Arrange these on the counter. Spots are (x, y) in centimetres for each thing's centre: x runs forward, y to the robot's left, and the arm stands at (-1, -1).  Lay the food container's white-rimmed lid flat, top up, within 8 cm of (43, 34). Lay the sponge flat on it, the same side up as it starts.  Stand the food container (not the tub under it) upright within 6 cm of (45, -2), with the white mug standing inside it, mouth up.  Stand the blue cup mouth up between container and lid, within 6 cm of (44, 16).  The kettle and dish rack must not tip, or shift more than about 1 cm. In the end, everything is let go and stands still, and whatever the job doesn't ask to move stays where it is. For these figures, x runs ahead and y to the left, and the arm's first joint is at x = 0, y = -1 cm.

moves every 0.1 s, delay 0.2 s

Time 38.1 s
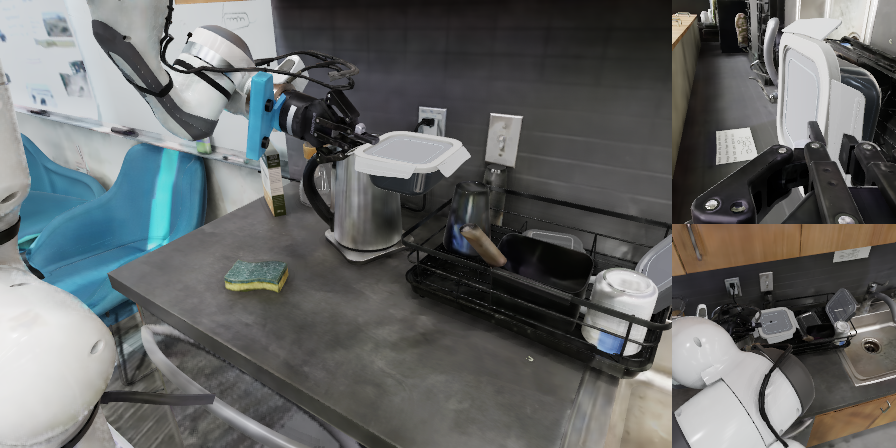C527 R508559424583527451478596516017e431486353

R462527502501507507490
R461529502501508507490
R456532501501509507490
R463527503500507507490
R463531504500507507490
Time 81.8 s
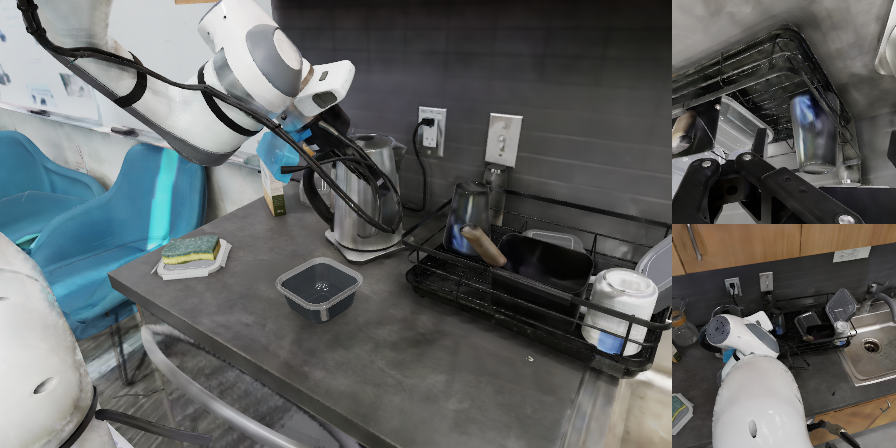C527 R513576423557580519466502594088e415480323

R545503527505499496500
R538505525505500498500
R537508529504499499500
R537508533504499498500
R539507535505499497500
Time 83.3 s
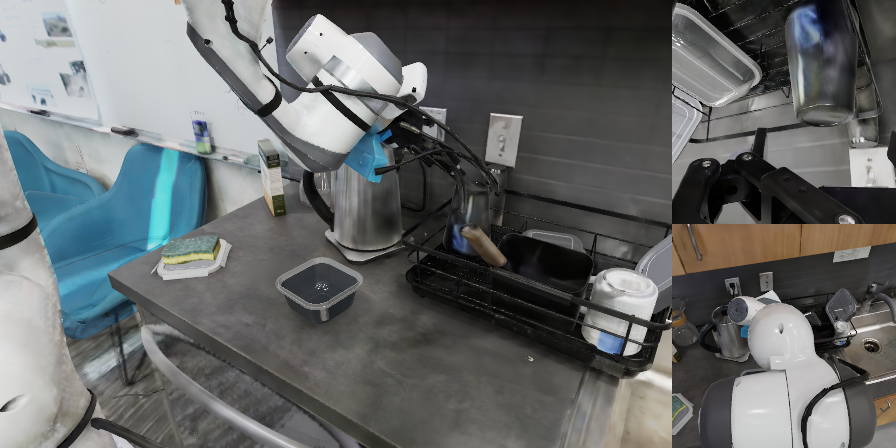C527 R544577439567571523465503593088e441484341

R511504512503500500500
R509504510503500501500
R507504508503500501500
R505504507
R503503505
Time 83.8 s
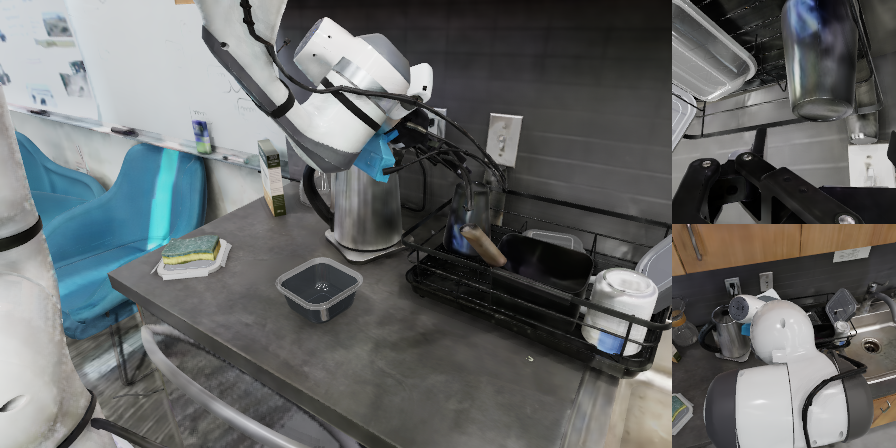C527 R547578442567570524464503593088e444485342

R502503505
R502503505
R502503504
R502502504
R501501502
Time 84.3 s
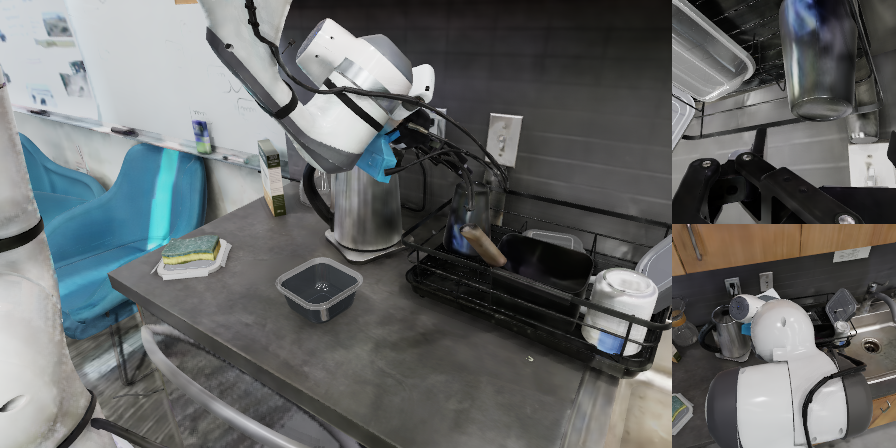C527 R548578442568570524465502593088e444485343

hold
hold
hold
hold
R507512503
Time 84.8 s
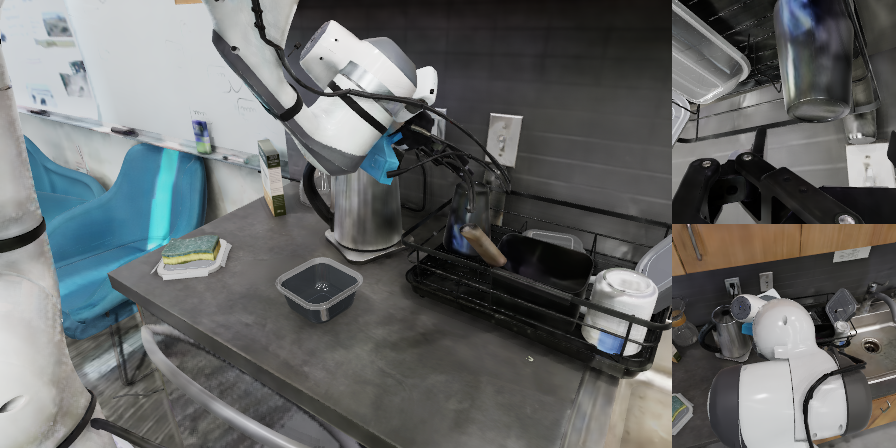C527 R548579443567570526464500593088e446486344

R514523505
R518531508
R516528509
R515525510
R513520510
R511516509
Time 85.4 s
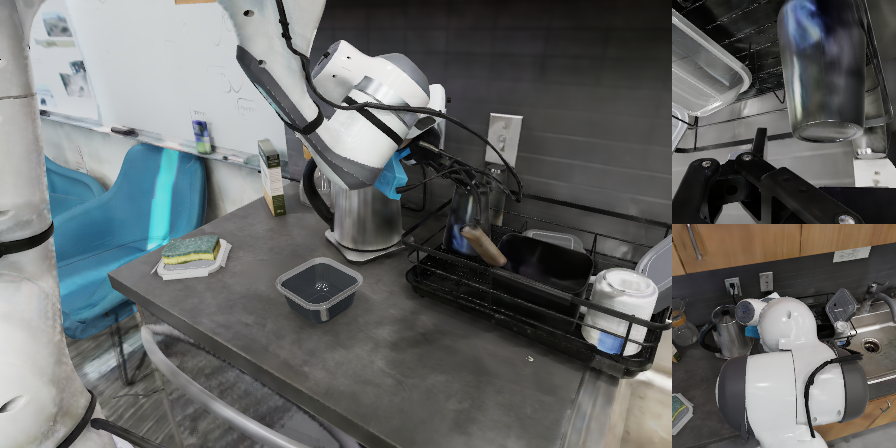C527 R552586444567570525464500593088e451489346

R509514508
R508511508
R506510507
R505508507
R505508506
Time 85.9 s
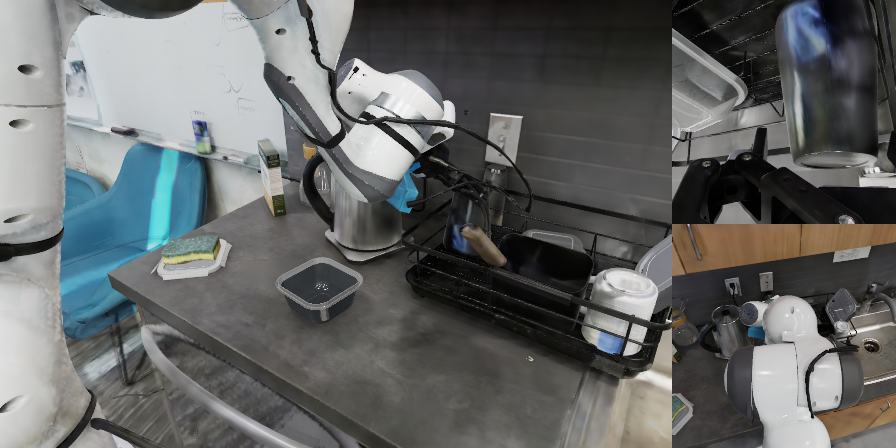C527 R556592445567570525464500593088e457492350

R504508506
R504507506
R502504505
R501502505
R500500504
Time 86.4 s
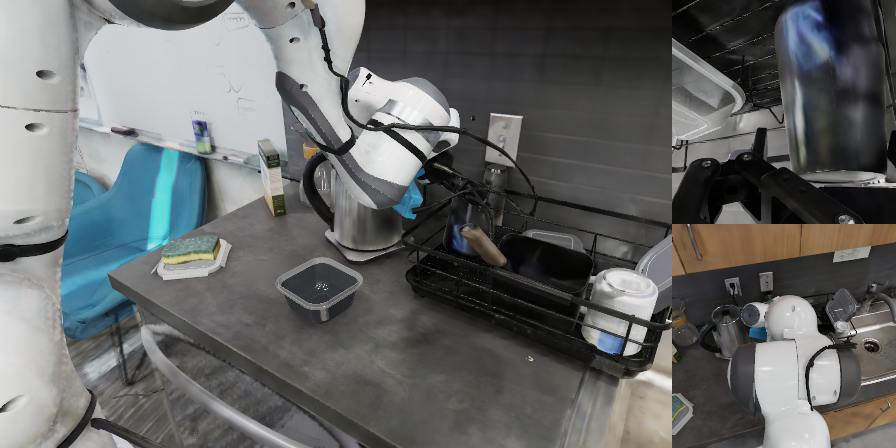C527 R558595446567570525464500593088e459494351

R499499504
R499499503
R498499503
R499500502
R499500502
hold
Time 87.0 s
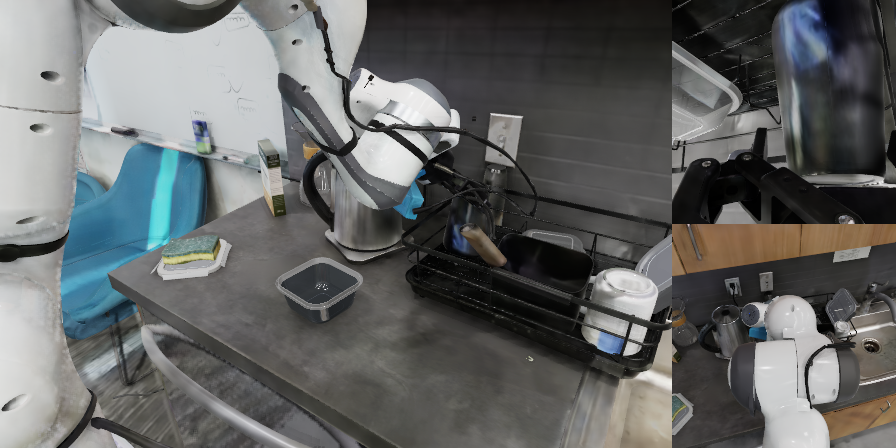C527 R559596447567570526464500593088e459494352

hold
R501500499500500500460
R501500499500500500460
R500500499500500500460
R500500500500500500460
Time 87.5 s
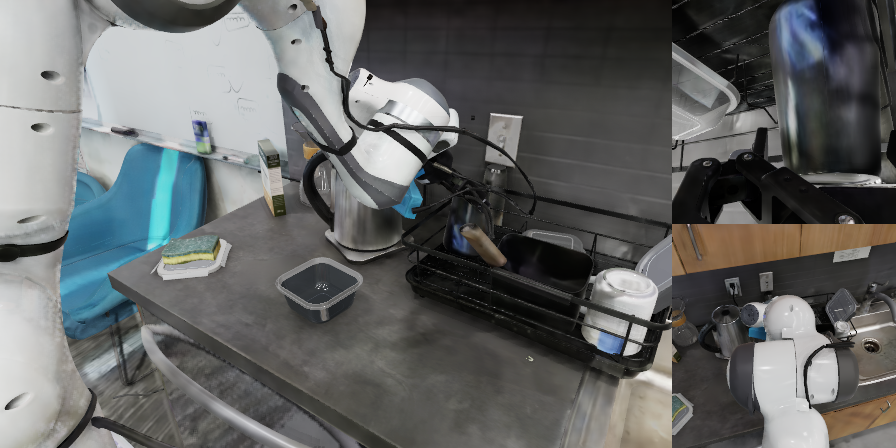C527 R558596447567570526464500593088e459494352

R500500500500500500460
R500500500500500500460
R498476498500500500460
R497452496
R492430489
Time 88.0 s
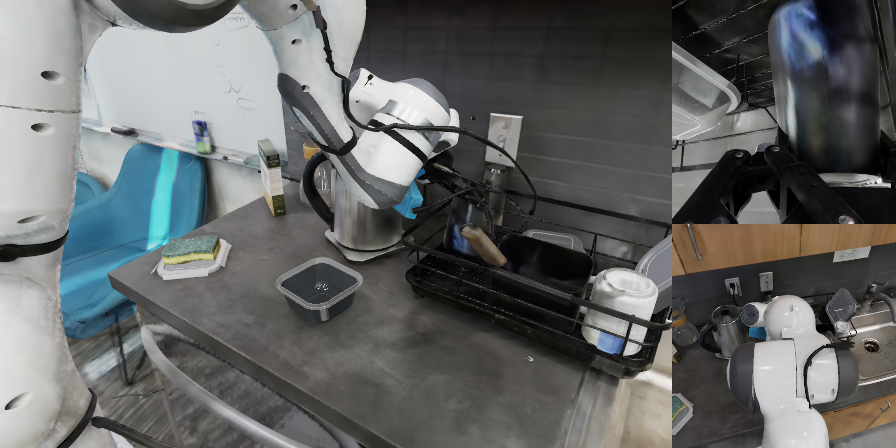C527 R559595447567570526464500593060e459494351

R486415481
R484433477
R470445464493497501490
R458455455488494503490
R449468451484491504490
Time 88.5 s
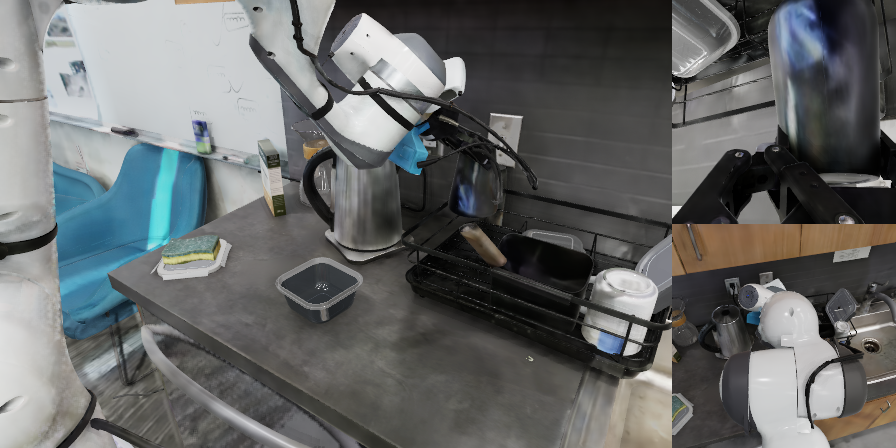C527 R559574448567568528463498593060e451489346

R445476449482489504490
R450486454483490503490
R449494456482489504490
R448499459482487504490
R455500467485489504490
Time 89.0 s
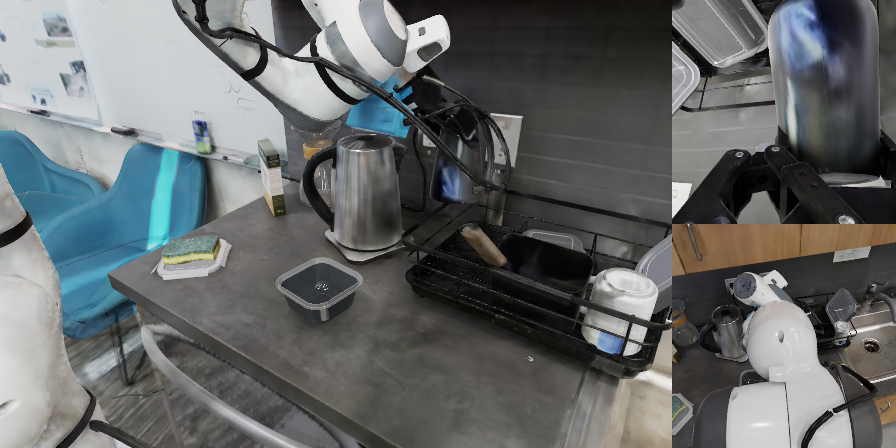C527 R548563438562574525453511588061e437482338

R451501470484488504490
R448502471482487505490
R458502476486490504490
R455503478485488505490
R452505479483486505490
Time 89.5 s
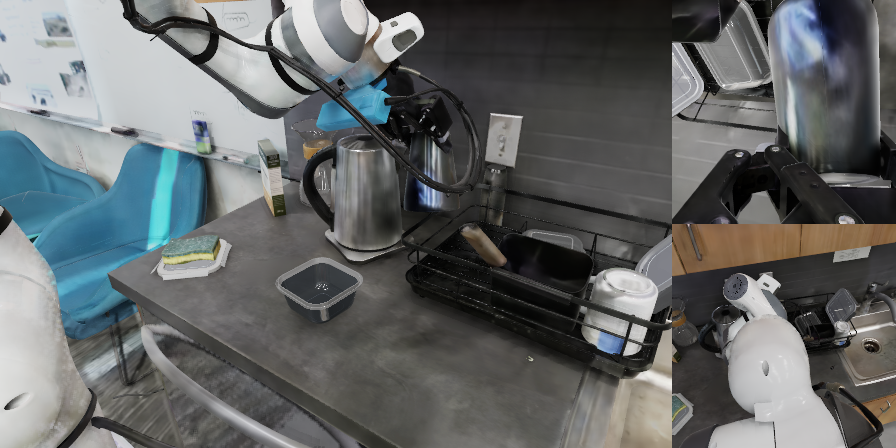C527 R533564430556581517439527574061e426480332

R446509482480484506490
R441510485479483506490
R439512488479482506490
R439513490479482507490
R454509489485487506490
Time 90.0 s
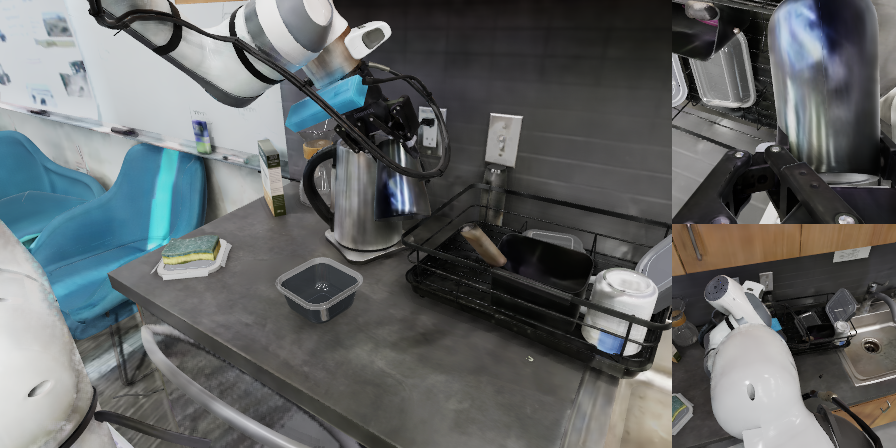C527 R519568428551586507426539555061e421480329

R456509490485487506490
R455510491483486506490
R461508491486488506490
R457509495485487506490
R455511498483486507490
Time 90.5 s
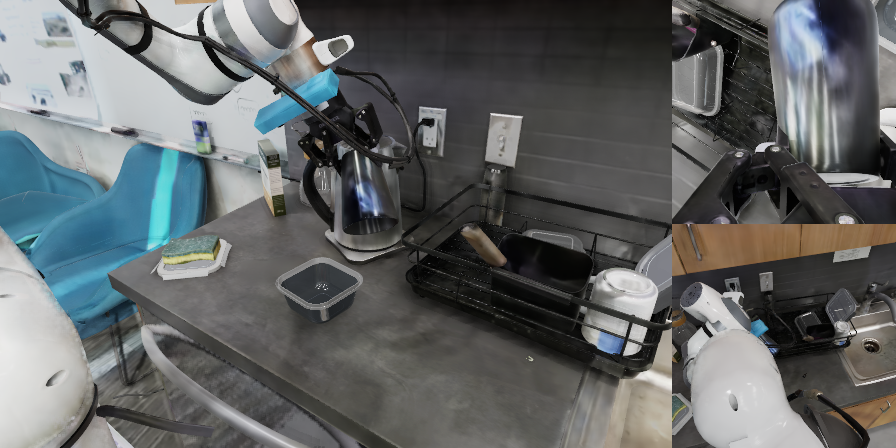C527 R504572429547588496417546532061e420480329

R463510497486489507490
R459512501484488507490
R457515503482486508490
R465513502485489508490
R461514504483488508490
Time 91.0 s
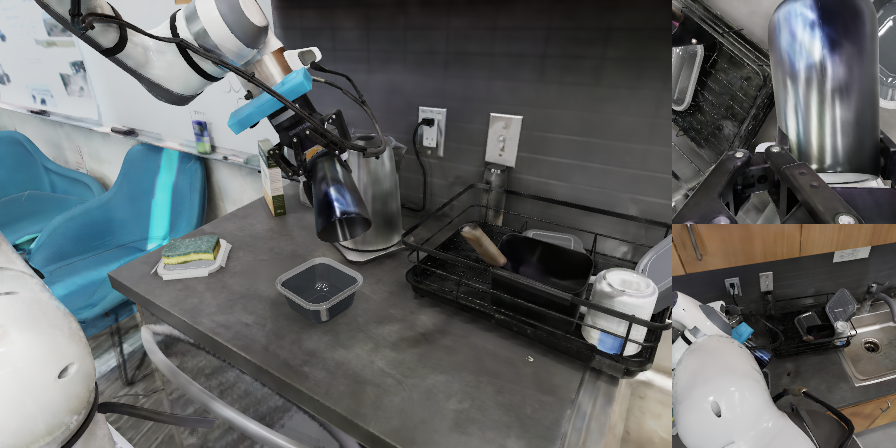C527 R493575429547588489413548514061e419480330

R459515504481486509490
R465512502484489508490
R461513504483488508490
R459514503481486508490
R466511501484489507490
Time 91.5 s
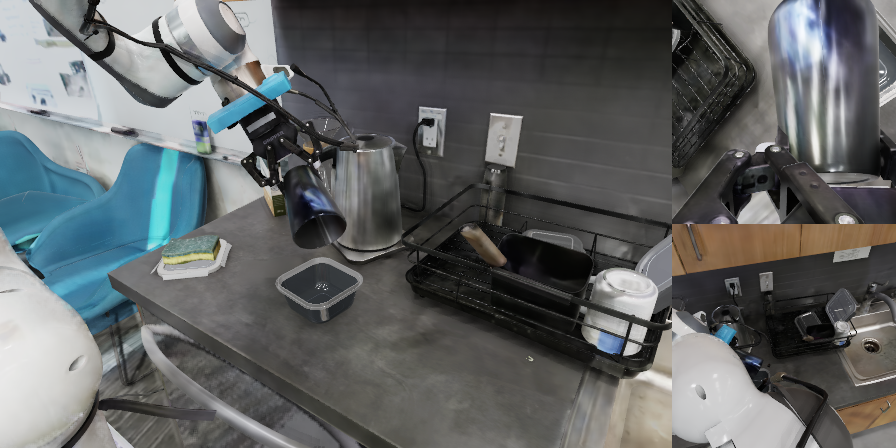C527 R479581431545587478411544490061e421481336

R463512503482487507490
R460513503480486507490
R468510501483488506490
R465512503482487506490
R464513503480485506490
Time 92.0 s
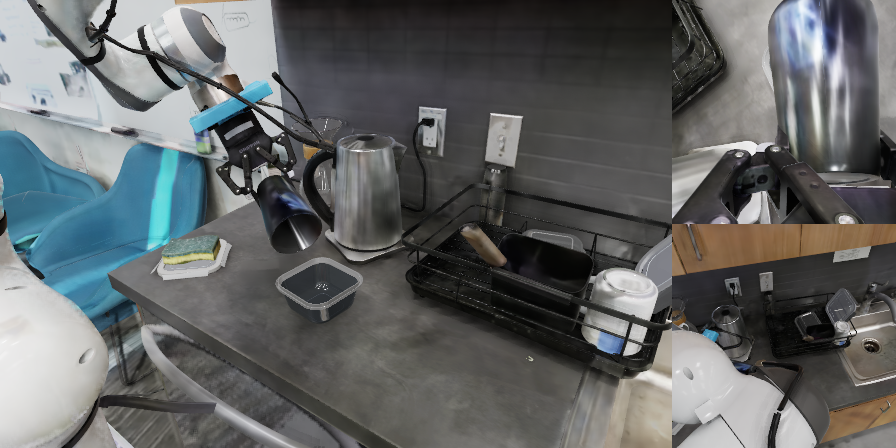C527 R466585434544584469411536470061e424482344

R472509501483488505490
R469513504482487505490
R468517505480485505490
R474514503483487504490
R476523505482487504490
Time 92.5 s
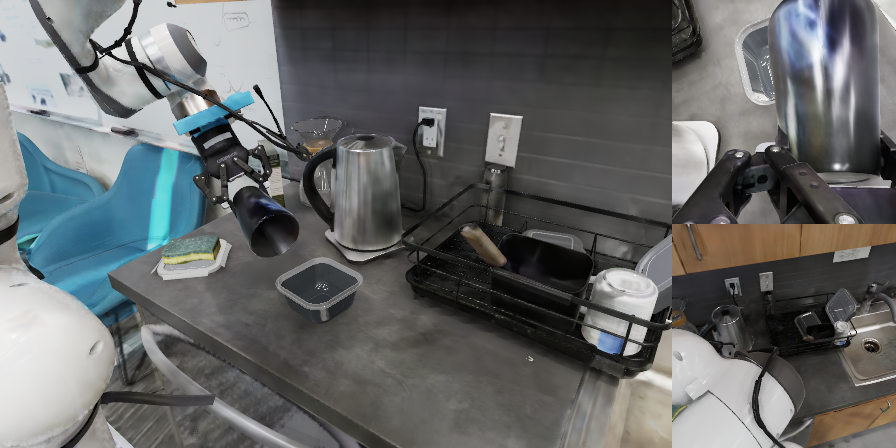C527 R455591436546580461415525453061e428486353

R479529506482487505490
R481530505482487505490
R485536506483489505490
R490539507485490504490
R493539506486491504490
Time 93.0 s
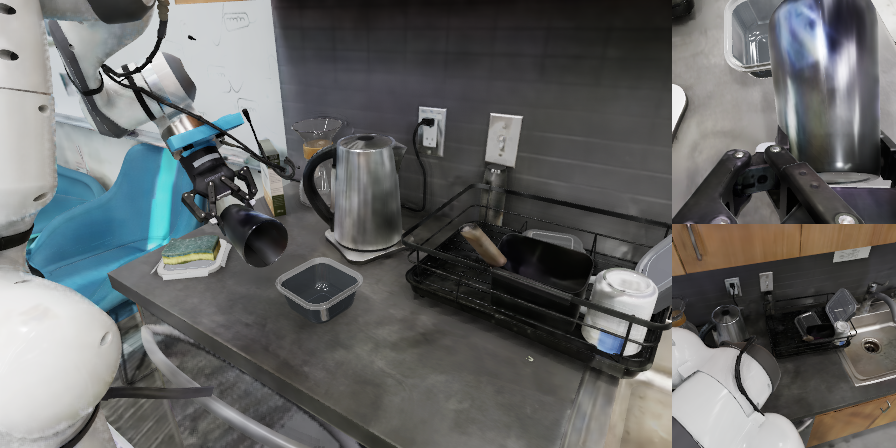C527 R447601439550574455423513438061e431492366

R496532504488493504490
R497526501490495503490
R498520499492496503490
R498515497493496502490
R497512496494497502490
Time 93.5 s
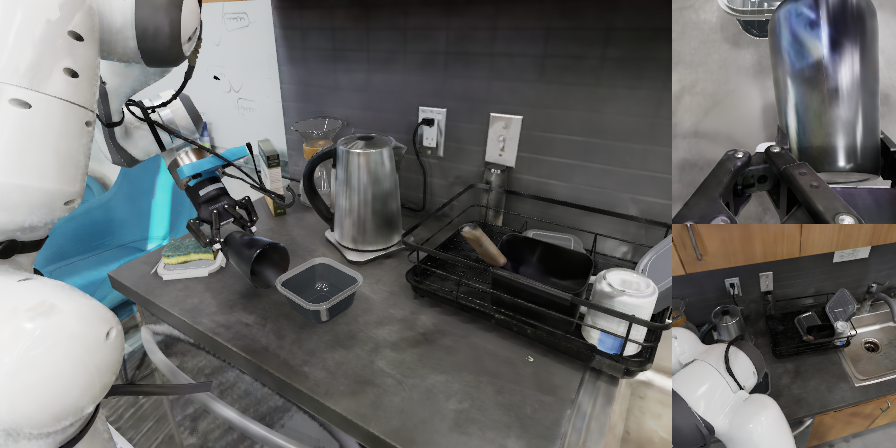C527 R445617442551571451427505432061e434502378

R497509496495497502490
R497507496496497502490e495503504
R497506497496497502490e495502503
R497506497497497502490
R496506496496497502490
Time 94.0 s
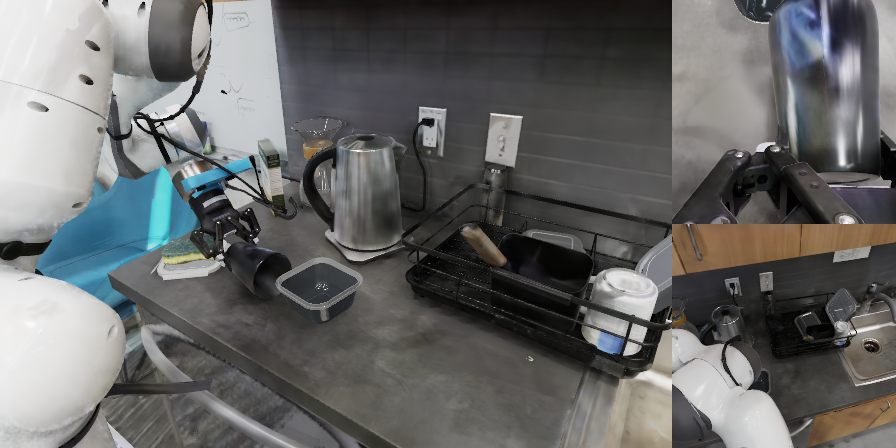C527 R446622442551569449428503431061e435505382

R496507496496498502490
R496505496496498502490
R497502497497498502490
R497501496497498502490
R497501496497498502490
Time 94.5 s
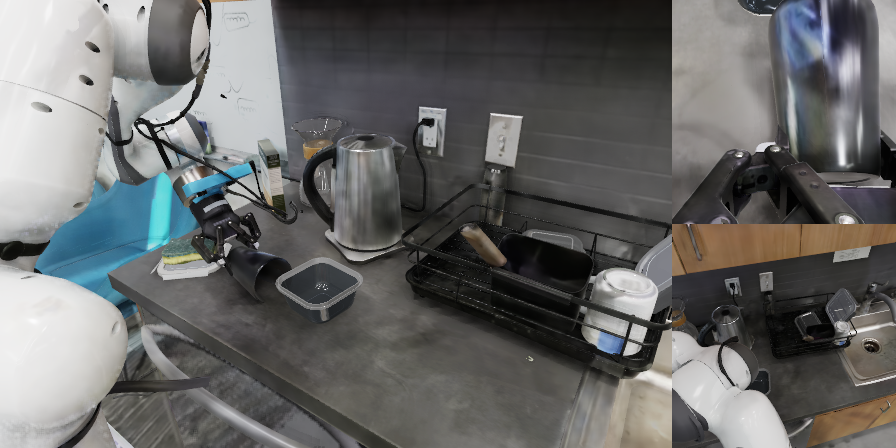C527 R446625443552569449428503430061e434507383

R497501496497498502490
R497501496497498502490
R497501496497498502490
R497501496497498502490
R497501496498499501528
R497500496499500501528
R498501496499500501528
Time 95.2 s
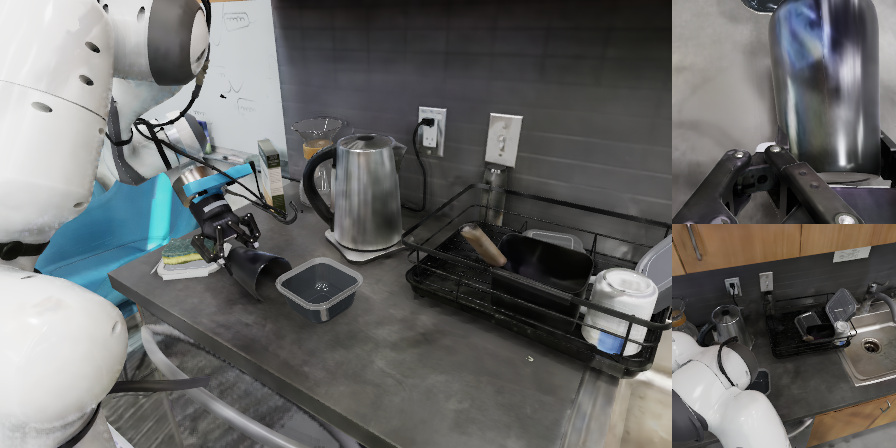C527 R445625443552569449430501429061e434507383

R498500496499501501521
R499498497500501500508
R500496498
R500497498506501506500
R500498499512501512500
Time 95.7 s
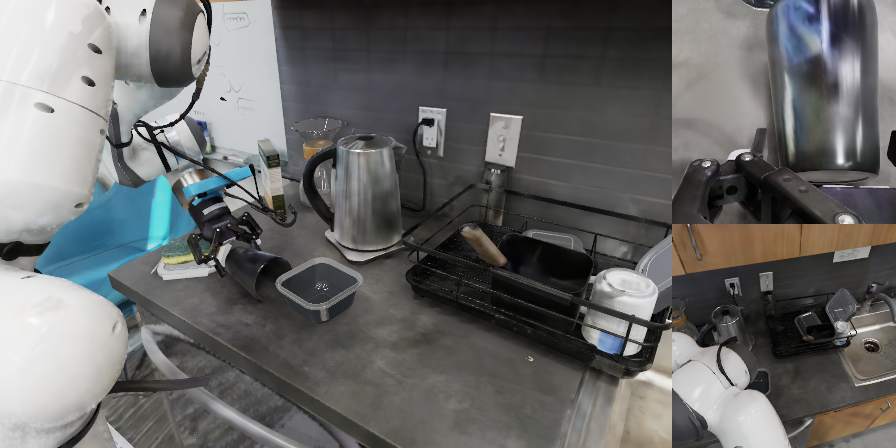C527 R445626442552568449430500429088e434507383

R500497498517501518500
R503493493519501520500
R504489490520500520500
R503489488521500519500
R501490487521500518500
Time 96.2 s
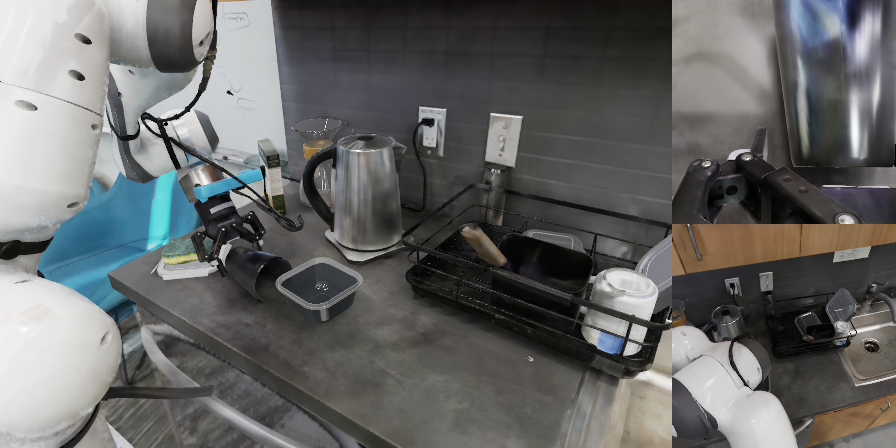C527 R444629445541581458430498429088e438503378

R500491487521500518500
R501492488521501518500
R502492489521501518500
R503492490521501517500
R503491491521501517500
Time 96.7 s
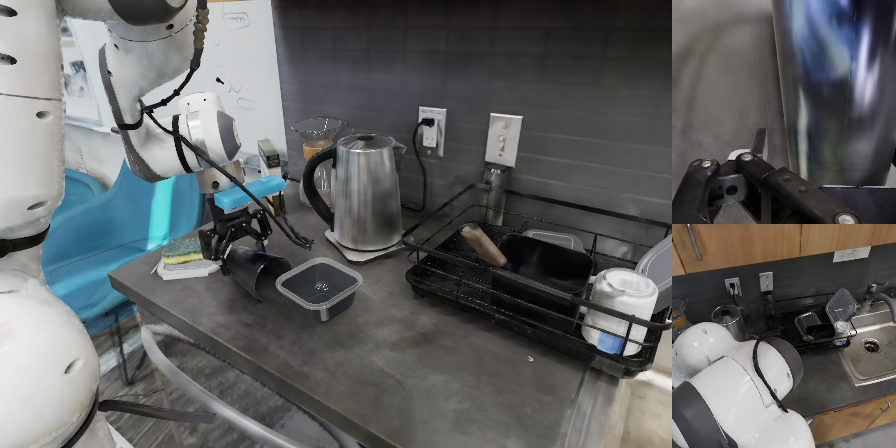C527 R444628445517597480430498429088e440492362

R504491492520501516500
R505491492520501515500
R506492493520501514500
R507493494520501514500
R508493494520502513500
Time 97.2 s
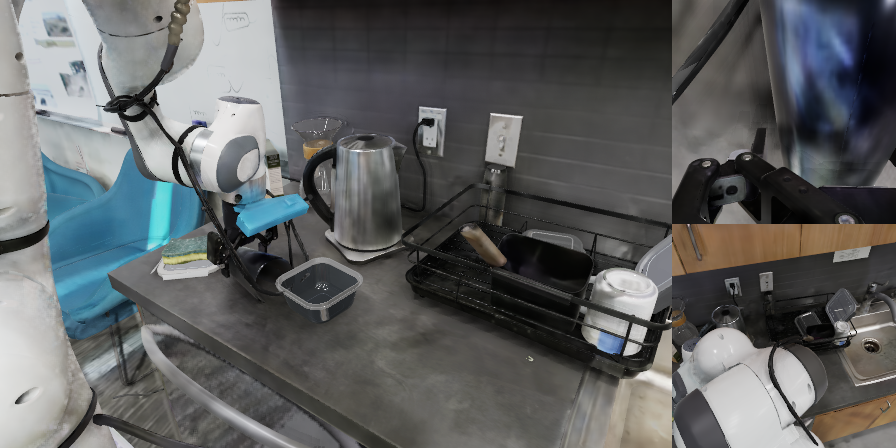C527 R443628444488599506430496429088e439487353

R509494495520502513500
R510495495514502507500
R509496496507501502500
R504497498
R499497500
